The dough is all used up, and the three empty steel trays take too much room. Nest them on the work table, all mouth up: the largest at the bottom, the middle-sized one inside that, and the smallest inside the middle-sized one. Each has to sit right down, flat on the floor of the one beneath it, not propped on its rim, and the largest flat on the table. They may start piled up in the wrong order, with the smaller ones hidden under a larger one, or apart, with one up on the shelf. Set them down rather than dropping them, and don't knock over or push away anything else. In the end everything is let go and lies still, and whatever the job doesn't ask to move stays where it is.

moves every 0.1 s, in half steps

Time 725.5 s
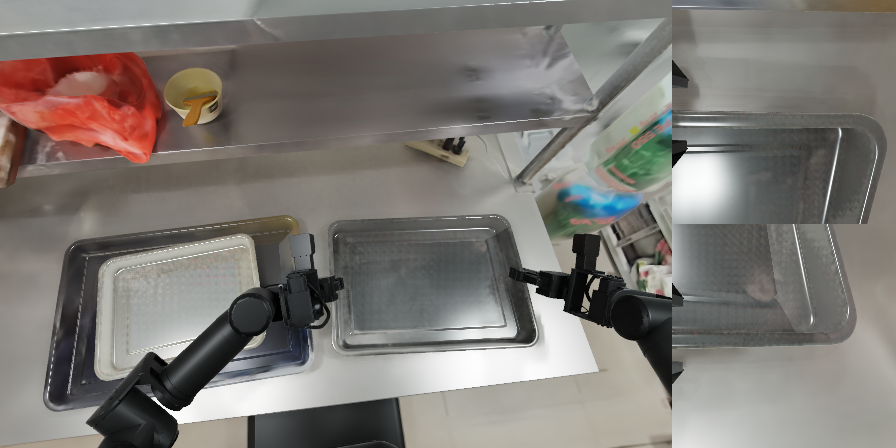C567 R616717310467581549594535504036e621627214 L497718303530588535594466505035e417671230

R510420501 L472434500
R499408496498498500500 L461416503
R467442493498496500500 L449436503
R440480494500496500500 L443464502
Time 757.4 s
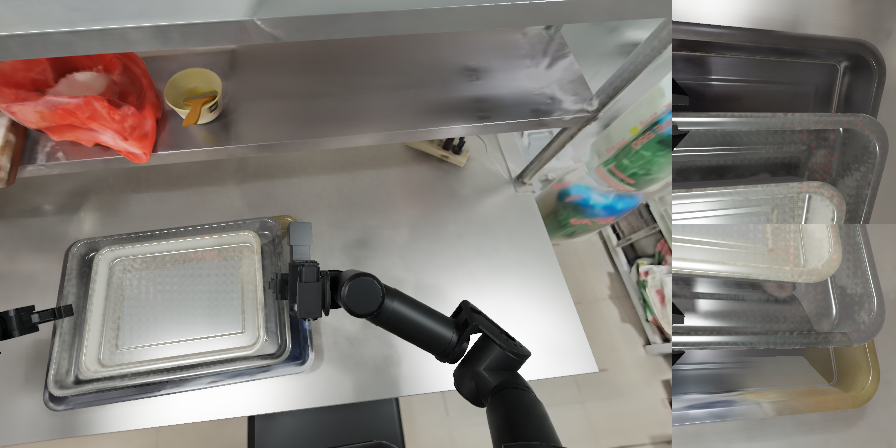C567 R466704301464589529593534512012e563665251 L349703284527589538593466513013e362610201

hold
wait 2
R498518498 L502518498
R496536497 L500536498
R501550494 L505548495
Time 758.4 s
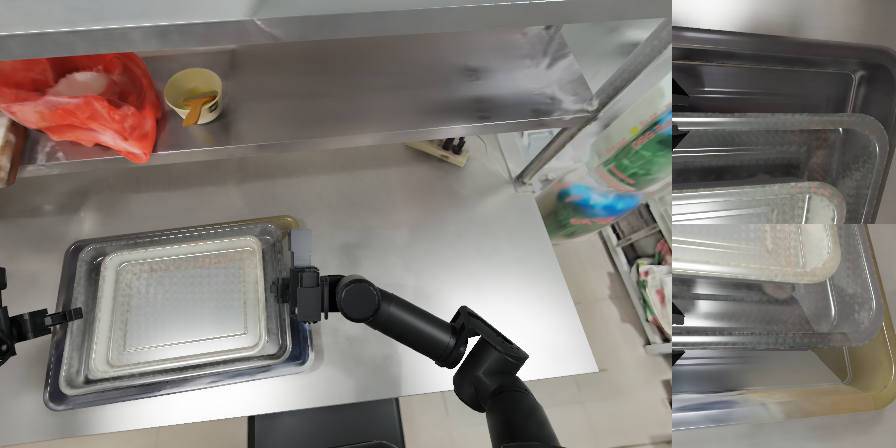C567 R466713301463588530593535512012e563666250 L348713284526589538594467513013e363616203

R503522494e505494505 L505520497
R504520499 L506518499
R504514499 L506512499
R504514499 L506512499
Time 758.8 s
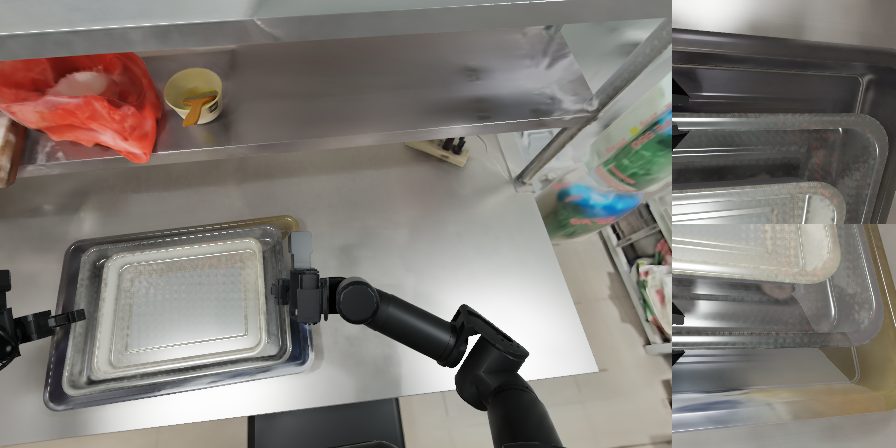C567 R465715301463588530593535512012e563665250 L348716283526589538593467513013e363618203

R504518499 L506514499
R505520497 L506516499
R503514496 L506510497
R503510494 L506506497
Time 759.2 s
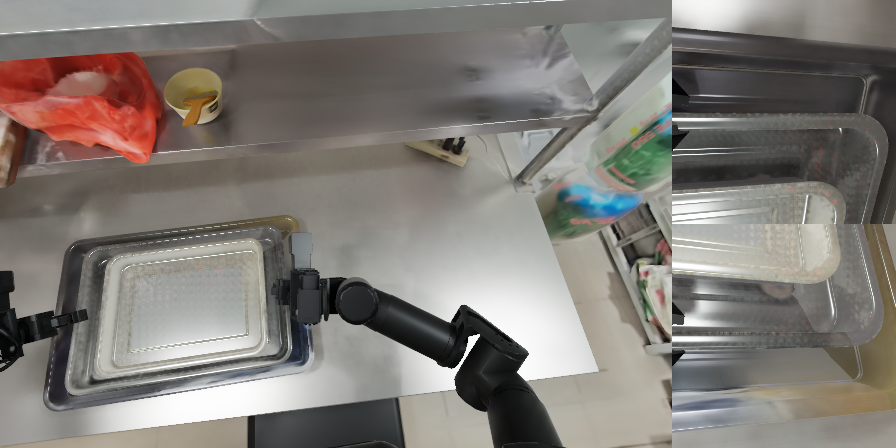C567 R466717301463588530593535512012e563665250 L348717284526589538593467513013e364620204

R503508496 L506504499
R503508496 L506502499
R503506496 L506502499
R503506496 L506504499
R503506496 L506502499
R503506496 L504502499
R503506496 L504502499
R503506496 L504502499
R503506496 L504502499
R503506496 L504502499
R503506496 L504502499
R503506496 L504500499
R503506496 L504500501
R503504496 L504502501
R503504496 L504500501
R503506496498498498517 L504500499500500498516
R503506496498498498517 L504500499500500498516
R503504496500498498513 L502500500500500500513
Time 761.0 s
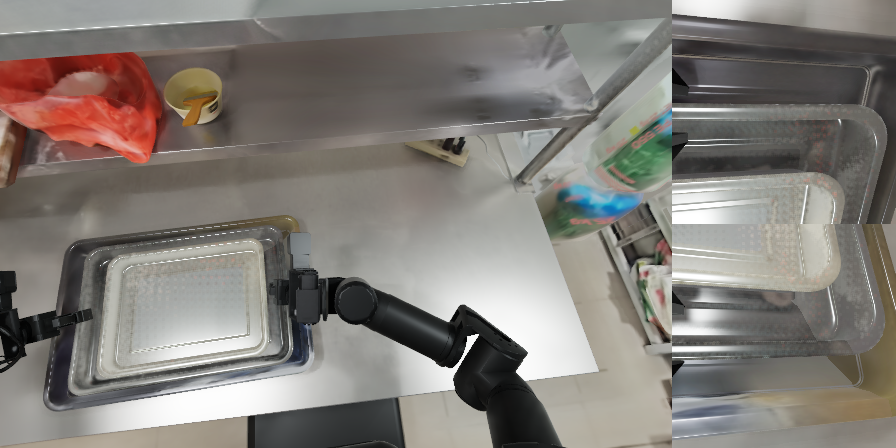C567 R465717301463588529593535513025e563665250 L350717284528588538593465513025e364620204

R508508499 L492502499
R508508499 L490502497
R508506499 L492502497
R506504501 L494502497
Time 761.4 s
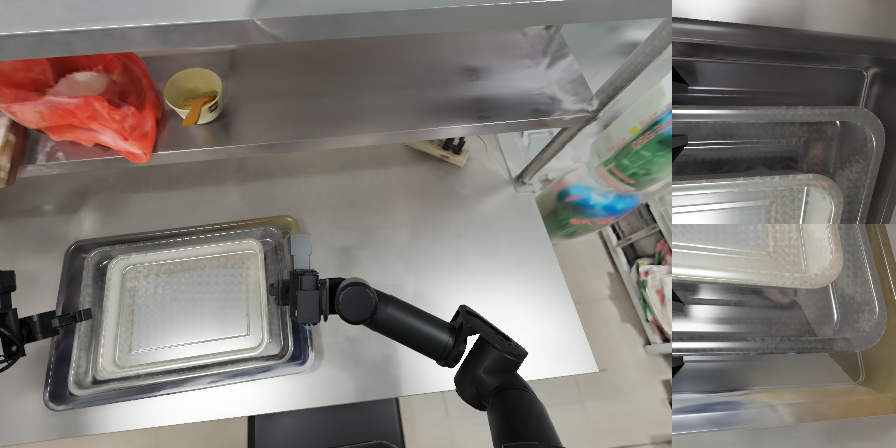C567 R465717301463588530593534513028e563665250 L349717284527588538593466513027e364619203

R510482501 L488480496
R516460502 L482458496
R523426505 L474428496
R529406506 L470410496
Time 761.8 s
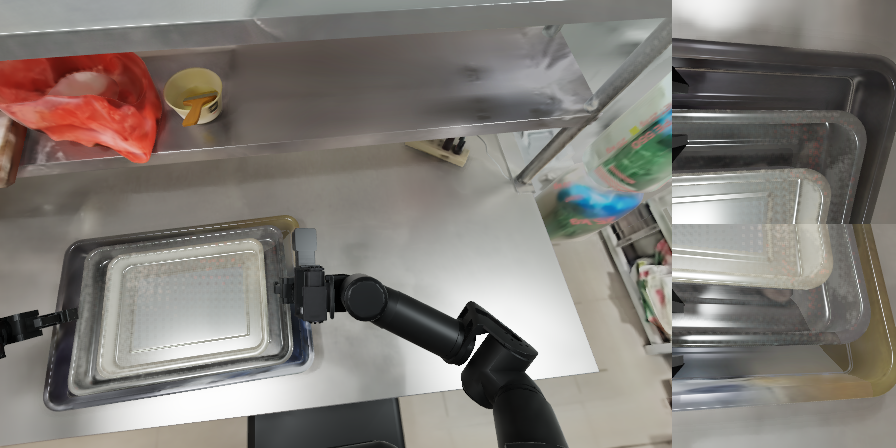C567 R470708300464589528593533513028e566664251 L345707282527589538593466513027e363613202

R521396497502500502532 L475400488502500500532
R512396486502500502532 L489400480502500500532
R503418480501500504540 L495424475500500502540
R502440484504500503526 L499448476498500500526
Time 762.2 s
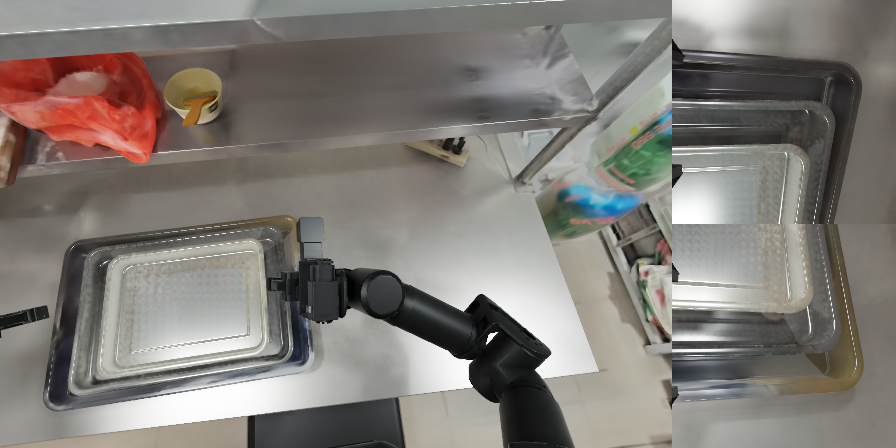C567 R472691298464589529593534513065e569662253 L343690280527588539593466513064e362600198

R499470490502500500515e508486513 L502478484498502500515
R498488498e508486513 L501494494
L503502496
hold
